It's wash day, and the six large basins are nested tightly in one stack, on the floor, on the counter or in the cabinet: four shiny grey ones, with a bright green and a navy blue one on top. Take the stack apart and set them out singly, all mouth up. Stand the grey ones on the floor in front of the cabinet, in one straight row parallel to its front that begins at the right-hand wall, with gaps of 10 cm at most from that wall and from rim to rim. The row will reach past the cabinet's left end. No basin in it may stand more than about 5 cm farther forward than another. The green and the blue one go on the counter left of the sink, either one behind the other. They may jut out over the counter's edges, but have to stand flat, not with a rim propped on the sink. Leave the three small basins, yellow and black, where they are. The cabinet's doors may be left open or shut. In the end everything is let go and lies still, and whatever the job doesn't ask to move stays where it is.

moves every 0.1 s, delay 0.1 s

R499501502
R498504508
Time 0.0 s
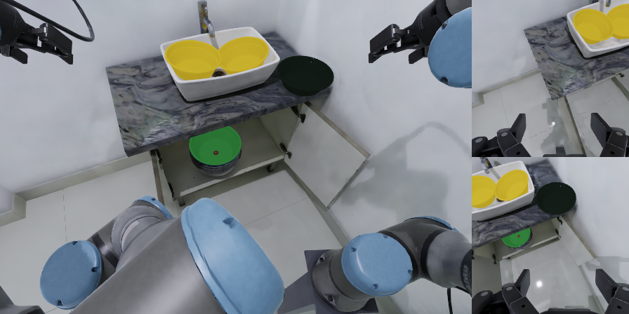C554 R588579378496587550600502504088 L405580369497587549600501504088

R495509517
R493514527
R491520535501500501500
R491526541
R491533546
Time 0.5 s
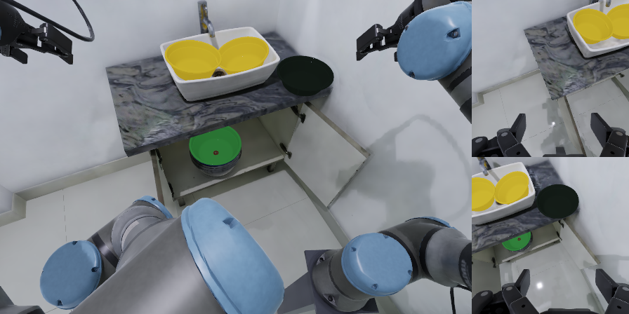C554 R584586390496586551600503504088 L405580369497587549600501504088

R491539550501500501500
R492546553
R493552553501500502500
R495559553501500502500
R498565550
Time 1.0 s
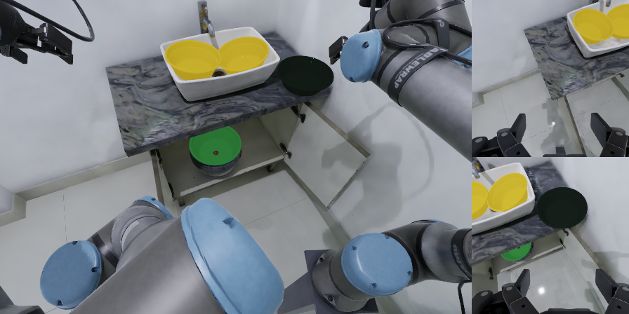C554 R580608414494585552600505504088 L405580369497587549600501504088

R501571546502500502500
R504575541
R507578535502500502500
R509580528
R511581520502500501500
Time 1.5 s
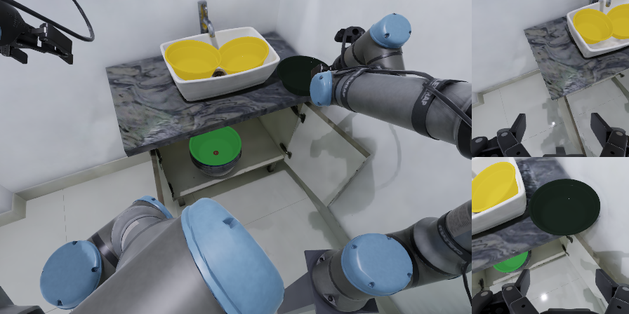C554 R582642433491583555600507504088 L405580369497587549600501504088

R512580513502500501500
R514578506
R515575499502500502500
R516571492
R515566487502500501500
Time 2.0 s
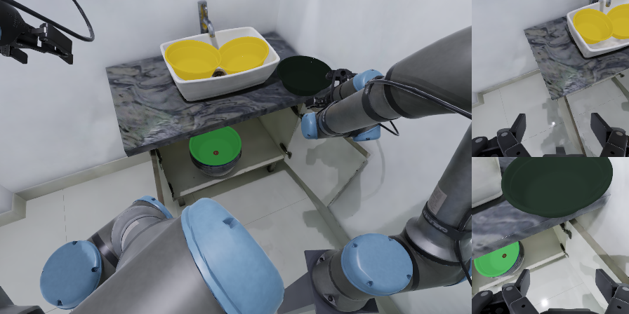C554 R588677435489581557599510505088 L405580369497587549600501504088

R514560484
R514555481502500501500
R513548479
R511542478502500501500
R509534479
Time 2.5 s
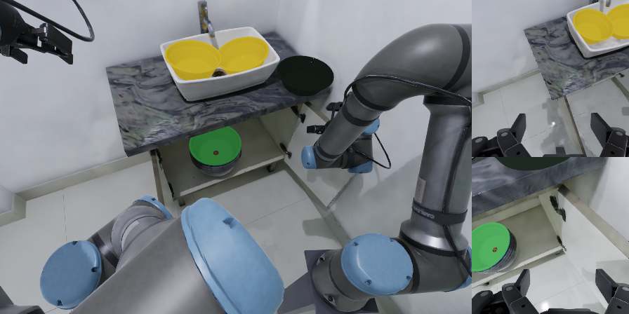C554 R594701426489580559599510505088 L405580369497587549600501504088

R508528481
R507522484501500501500
R505516488
R503509493
R501504497
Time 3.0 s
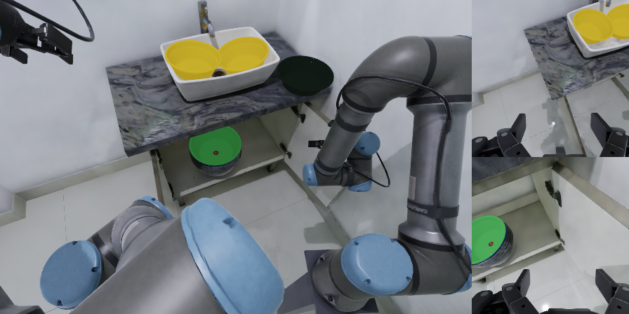C554 R597711420488579561599511505088 L405580369497587549600501504088

hold
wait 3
R499501503
R493504512502498501500
R486508525504495503500
R477512537507492506500
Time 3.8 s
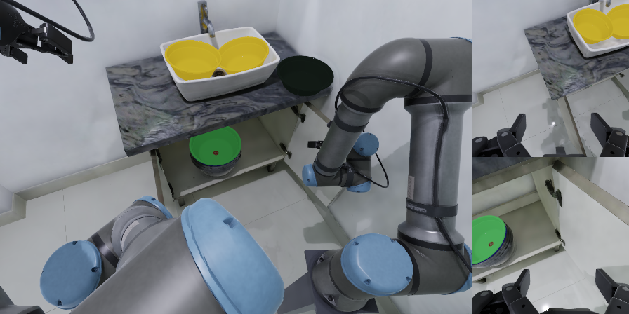C554 R595713423485577562599513508088 L405580369497587549600501504088

R471516546508490507500
R466520551510488508500
R462523554512485508500
R458526552514484509500
R458529547515483509500
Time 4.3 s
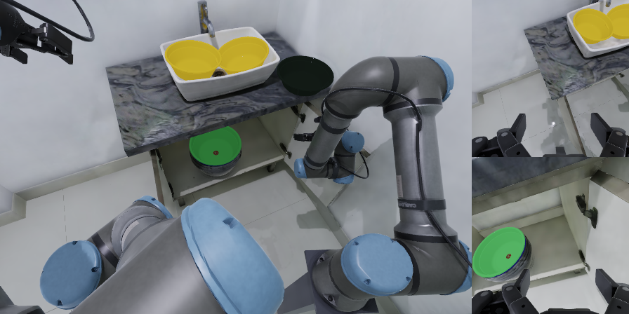C554 R579722446463563568593522531088 L405580369497587549600501504088

R457531540516482509500
R457532531517480508500
R460533521517480507500
R463534510517480507500
R466534500517481506500
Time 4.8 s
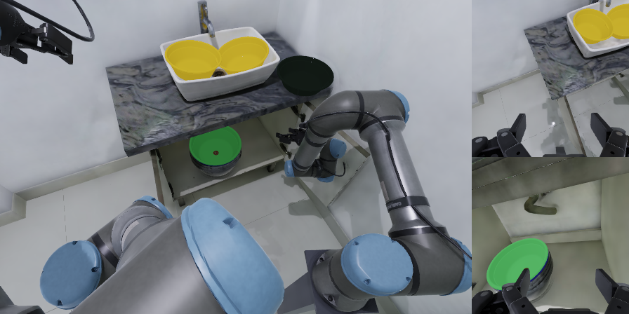C554 R559736459435538566575521563088 L405580369497587549600501504088

R470533491517482505500
R474531484516483504500
R478529480514485503500
R482526478512487503500
R486522479510490502500
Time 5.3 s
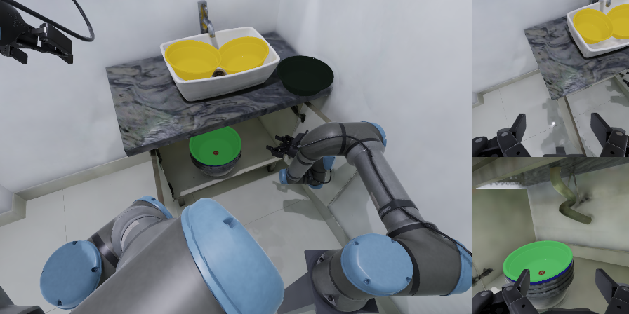C554 R548750453417518553555507583088 L405580369497587549600501504088

R490516482508492502500
R495510488505495501500
R498504495502498500500
hold
hold
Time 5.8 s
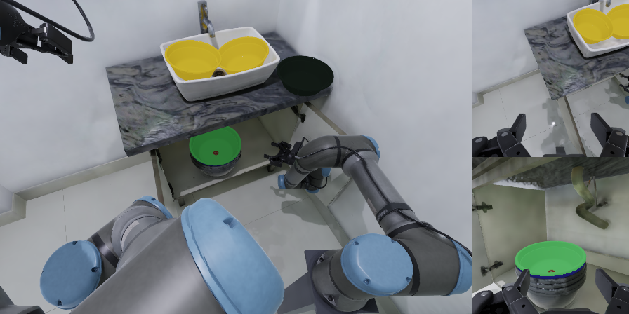C554 R545755447413513548548502587088 L405580369497587549600501504088

R499498502
R499498502
R499499502
hold
hold
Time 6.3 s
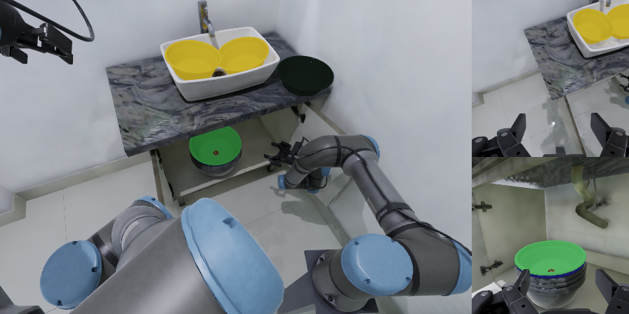C554 R545755448413513548548502587088 L405580369497587549600501504088

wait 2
R490502502501499499500
R462509508502497495500
R424520511504494489500
R390532508505490483500
R370538499508488479500
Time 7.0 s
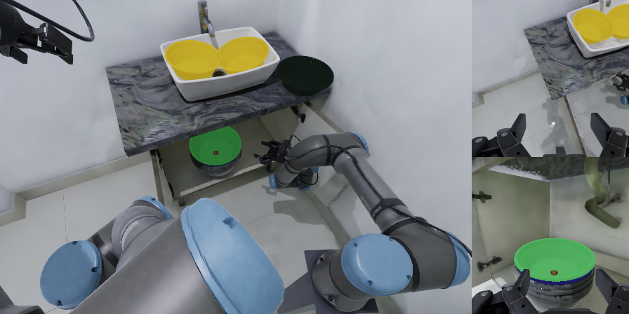C554 R522761451412522543542493590088 L405580369497587549600501504088

R364540488510486477500
R375539476511485478500
R399533472509486481500
R435521478507491488500
R471509490503496495500
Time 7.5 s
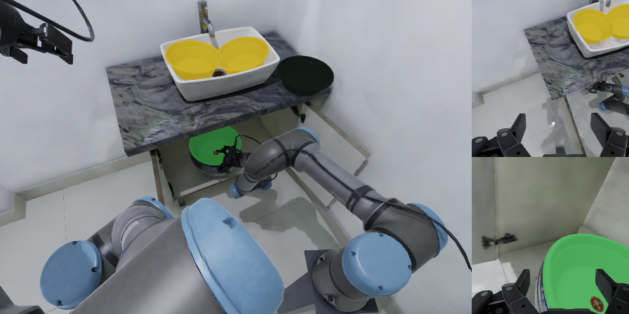C554 R470777441415544529516470594088 L405580369497587549600501504088

R493502498
R501502499
R502502498
R502502499
R502502499
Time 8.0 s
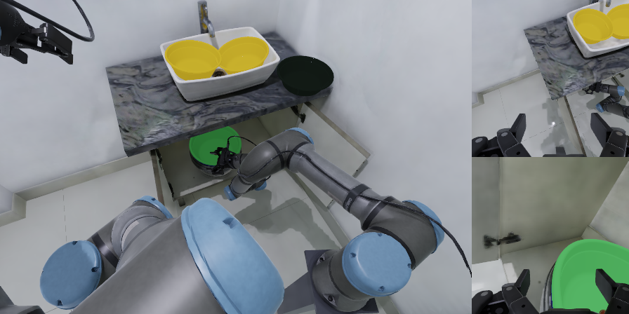C554 R468778441415544529515469594088 L405580369497587549600501504088

hold
R501502499
R501502499
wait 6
R500504500499500500460
R500508500497500501460
R500512501496500501460
R500512501496500502471
